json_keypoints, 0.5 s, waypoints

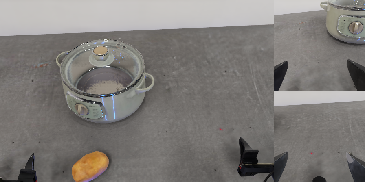R 249 -273 114, 95 5 -31, 2 -99 -11, 88. L 236 281 118, 94 -7 -34, -10 -99 -6, 88. Camera -35 24 610, 68 -3 -74, -5 -100 0
{"right": {"points": [135.0, -278.7, 152.2, 247.8, -219.0, 120.3, 249.7, -326.3, 108.7]}, "left": {"points": [123.1, 290.1, 158.7, 230.4, 227.8, 114.8, 240.9, 335.1, 120.9]}}

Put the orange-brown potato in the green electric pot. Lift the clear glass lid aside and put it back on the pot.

{"right": {"points": [202.1, -204.2, 216.7, 300.6, -128.3, 176.7, 320.9, -229.3, 168.6]}, "left": {"points": [136.4, 248.6, 195.8, 206.4, 167.9, 118.9, 246.1, 268.1, 125.8]}}
